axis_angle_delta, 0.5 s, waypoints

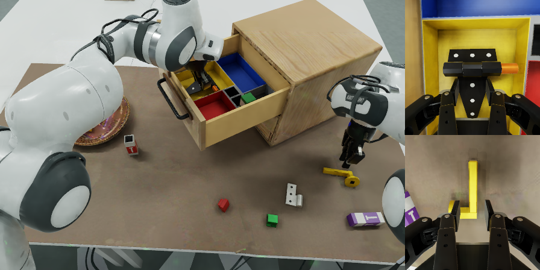R 469 -460 63, -30 4 -95, 94 -14 -31, 34. L 661 35 217, 22 -12 -97, -84 -52 -12, 43. Camera -2 -3 862, 57 3 -82, 5 -100 0

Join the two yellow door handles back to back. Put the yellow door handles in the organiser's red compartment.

right position: 0.0 0.0 0.0; gripper: 3.4
left position: 0.0 -0.1 0.0; rotation: 0.63 -0.29 -0.72 0.1; gripper: 5.6
